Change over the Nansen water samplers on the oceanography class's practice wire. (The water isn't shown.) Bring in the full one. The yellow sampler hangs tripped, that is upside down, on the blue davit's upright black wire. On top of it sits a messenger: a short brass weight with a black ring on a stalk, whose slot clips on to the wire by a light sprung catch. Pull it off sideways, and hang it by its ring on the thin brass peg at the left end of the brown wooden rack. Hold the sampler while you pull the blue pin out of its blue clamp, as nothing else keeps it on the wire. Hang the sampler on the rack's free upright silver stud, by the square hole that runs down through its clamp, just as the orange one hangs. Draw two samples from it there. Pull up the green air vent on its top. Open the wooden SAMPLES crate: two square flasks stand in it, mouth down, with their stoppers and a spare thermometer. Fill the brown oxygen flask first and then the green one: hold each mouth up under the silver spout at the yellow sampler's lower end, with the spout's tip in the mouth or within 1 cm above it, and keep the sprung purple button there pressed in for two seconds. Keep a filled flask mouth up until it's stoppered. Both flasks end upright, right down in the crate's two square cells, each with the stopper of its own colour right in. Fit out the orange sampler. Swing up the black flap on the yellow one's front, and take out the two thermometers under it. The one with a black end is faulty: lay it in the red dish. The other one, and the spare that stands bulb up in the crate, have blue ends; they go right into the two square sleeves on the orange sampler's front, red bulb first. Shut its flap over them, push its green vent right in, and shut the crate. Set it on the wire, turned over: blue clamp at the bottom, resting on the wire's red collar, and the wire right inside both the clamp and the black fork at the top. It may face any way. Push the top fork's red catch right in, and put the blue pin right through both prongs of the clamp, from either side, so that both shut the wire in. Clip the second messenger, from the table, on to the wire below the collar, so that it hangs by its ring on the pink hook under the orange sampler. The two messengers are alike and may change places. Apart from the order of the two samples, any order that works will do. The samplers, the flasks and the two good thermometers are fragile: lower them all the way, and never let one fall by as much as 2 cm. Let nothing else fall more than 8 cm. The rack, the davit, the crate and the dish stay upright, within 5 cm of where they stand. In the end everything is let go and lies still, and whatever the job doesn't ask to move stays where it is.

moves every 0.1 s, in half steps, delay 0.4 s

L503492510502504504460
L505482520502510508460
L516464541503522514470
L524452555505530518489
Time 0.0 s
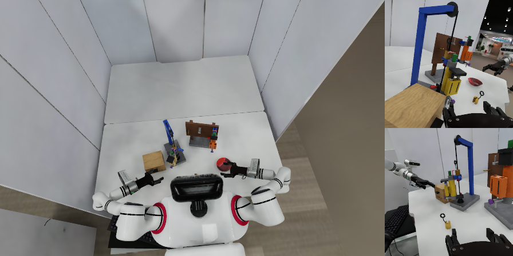C561 R539805350410535526532512594064e575757298 L448803342580530552559477422064e424754283

L522442565507532523500
L519442564507532523500
L520442566507534523500e473452570
L518442567505534524500e468440574
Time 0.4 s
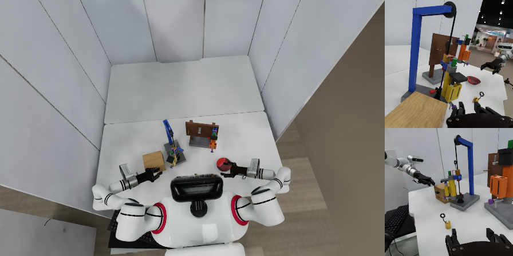C561 R539805350410535526532512594064e575757298 L450797349583537542550483415023e424752290

L513438570508530525500
L514438571507530523500
L517446565506530521500
L518450563508528521500
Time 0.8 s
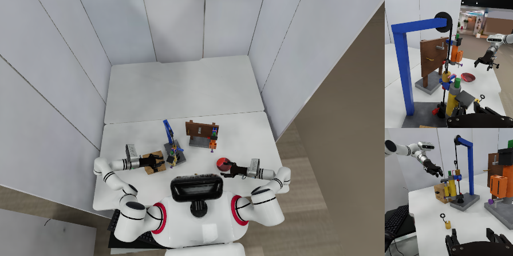C561 R539805350410535526532512594064e575757298 L455786361584549523531492405022e421742305

L515472539505516513500
L508490521504504507500
L506506504
L511508499
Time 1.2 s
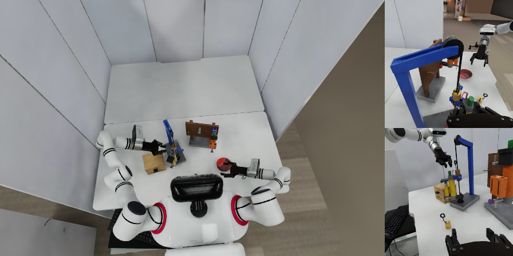C561 R539805350410535526532512594064e575757298 L459776374579561507509500400022e418725320

L511510499
L511510499
L506508499
L504504498
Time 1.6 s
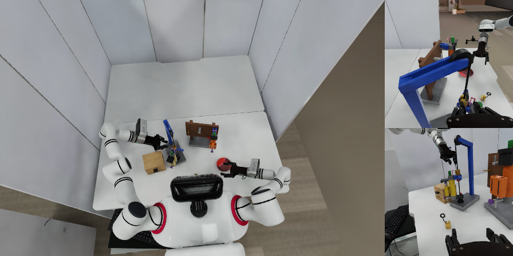C561 R539805350410535526532512594064e575757298 L461776376578562507508501400022e419720324

hold
hold
hold
hold
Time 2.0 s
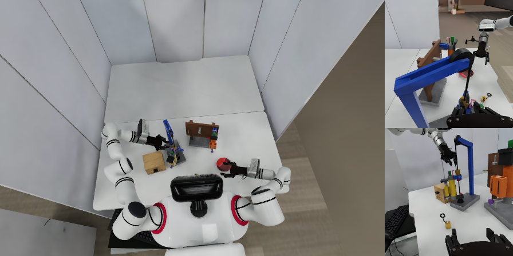C561 R539805350410535526532512594064e575757298 L462776376578562507508501400022e420721323

L504506498
L507508501
L514512502e508502503
L519516502
L521514501
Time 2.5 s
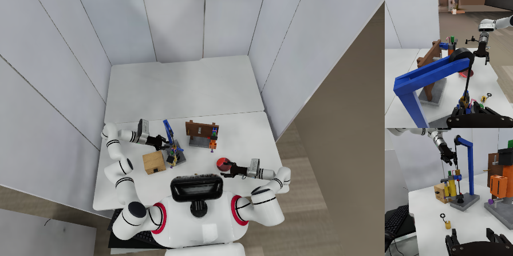C561 R539805350410535526532512594064e575757298 L462777376578562507508501400022e420721323

L516514501e505502502
Re508502489 L508508503499500498477e502494504
Re508502489 L504500503499500498477e498490505
R505500502 L498496505501500502488
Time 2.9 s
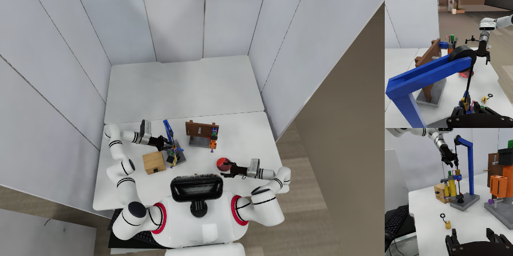C561 R539805350410535526532512594064e575757298 L466780376578563507508501400022e422723323

L498496505
L499498503
hold
R489498505504504503472 L499492503
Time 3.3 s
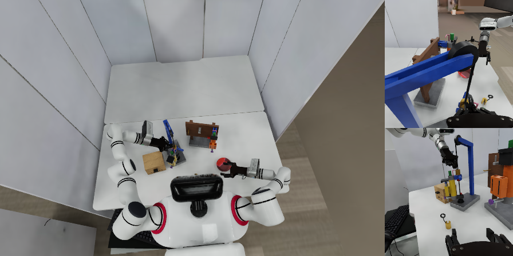C561 R539805350410535527533512594064e576757297 L467781376578562506508500400003e422723323

R482498509504510504472 L499486503
R456496515509520509482 L499472503
R440496524514526511500 L501462502
R426494522516528514500 L500466496
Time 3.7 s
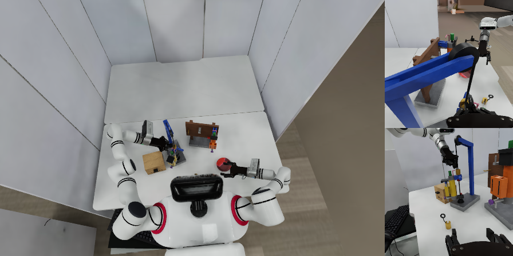C561 R538805351410534527533511594055e573758296 L466780376578562506508500400003e423723323

R429492525514532515500 L501476488
R438492529514540518500e509494372 L503488479
R443496529514542518500e502488407 L503494471
R455498530511538512500 L516496465500496496498
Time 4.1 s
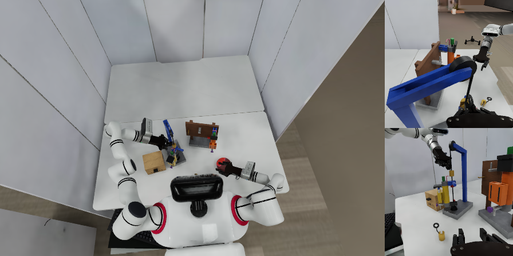C561 R525804355414524544546503589037e566760283 L466773376578563507508501400003e423725323

R456500529507534510500 L525496465501490493498
R456494524500530504500 L553494467504482487498
R463496521490526498500 L569492472508474485498e556590425
R483496515492518497500 L555496476505482488498e531564437
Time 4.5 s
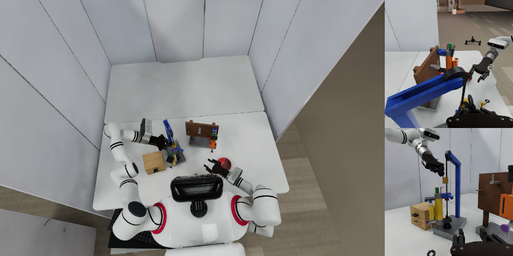C561 R512802361425510566566499575037e566759266 L468771372578562510511502401003e427734318

R486498512484516490500 L553500480505482488498
R475494513478516482500 L559500484505472488498
R476490510482514482500e540492491 L568526484500470491498
R494502510483514484500e560500521 L559546493496472497498
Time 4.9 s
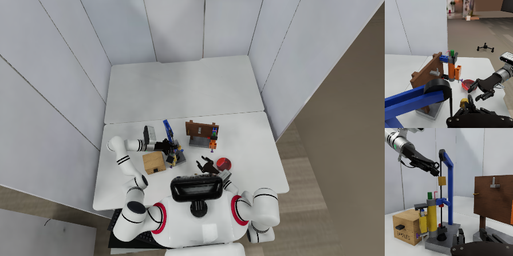C561 R505800364435512575575500566037e565757260 L477769367580556522524504403003e435746307

R497506504487508491500 L533560503493476504498
L519558511490482507498
R502506499 L511552512490486507498
R496502497 L513540507494490505498e489502483
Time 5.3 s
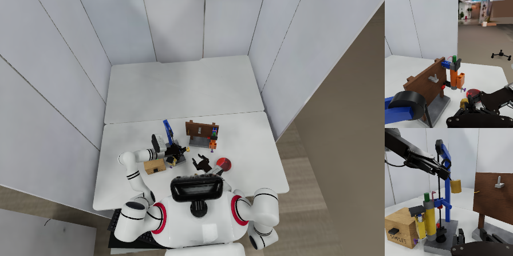C561 R500798367445529578582500558037e569756257 L489774366576553538543504410003e440754294

R498502496 L507524505496492504498e483500488
L503520505497494504498
L501520506497494504498
L505520502496496502498e483498497
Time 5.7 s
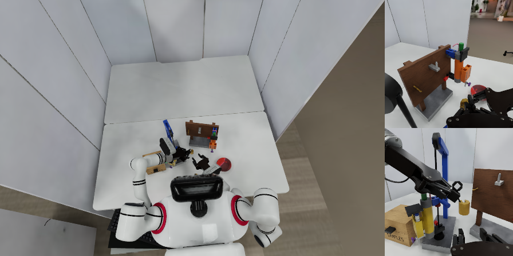C561 R500799367446531578582500557037e573756259 L493784368569559542551501414003e438757285

L508514503498498501498e472496498
L500512504499498503498
L501510502497496504498
L504510503e476494501
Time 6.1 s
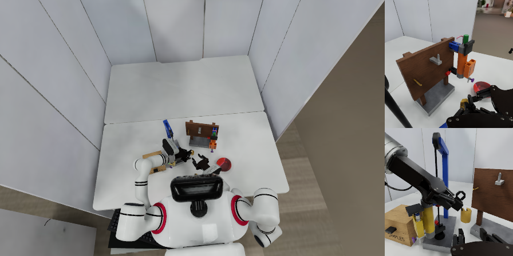C561 R500799367446531578582500557037e573756259 L494789368566562543555500416003e436757284

L510506502e468492503
L499508503498498501498
L501504502
Le481494503
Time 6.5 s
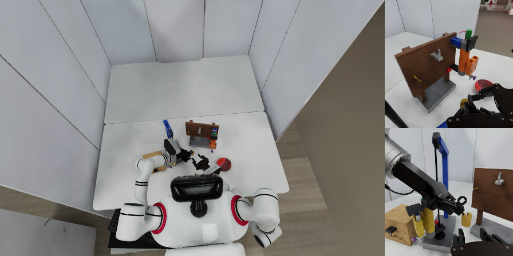C561 R500799367446531578582500557037e573756259 L495791369564564543556500417003e433756284

Le481494503
hold
hold
hold
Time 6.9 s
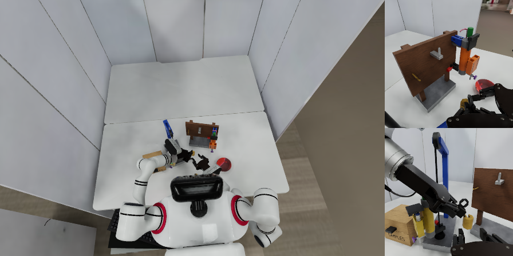C561 R500799367446531578582500557037e573756259 L495792369563565543557499418003e430756285

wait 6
R496498504501498502500
R493498508
R489498519499494503500
R484496526497494504500 Le462486506
R486496525500494500500 Le454484507
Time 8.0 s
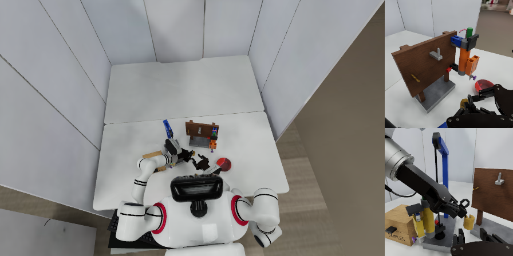C561 R499799367445531578582501557037e574756261 L495792369563564543557499418003e427755285

R488496520501494502500 L490502503
R495498512500496500475
R498500505500498500475 L503502496
R498500501500500500484
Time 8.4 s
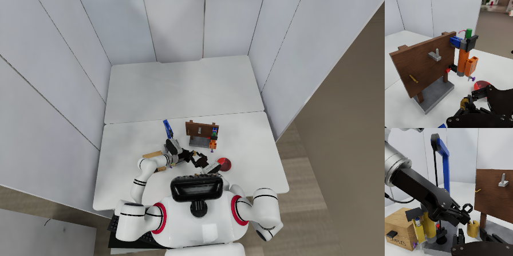C561 R496798371442530575580503560037e576757266 L495792369563564543557499418003e425754285

R498498501500500500490
R498498501500500500490
R498498501502500499490
hold
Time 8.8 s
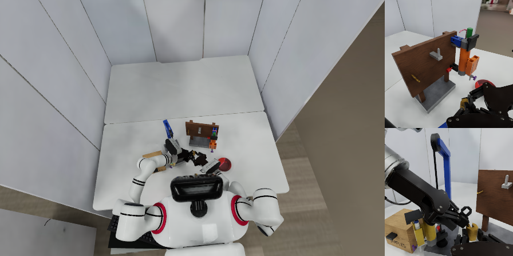C561 R496798372440530574579504561022e578758270 L495792369563564543557499418003e423753286

hold
L502500499500500500514
L502500499500500500510
L500500500501500502507
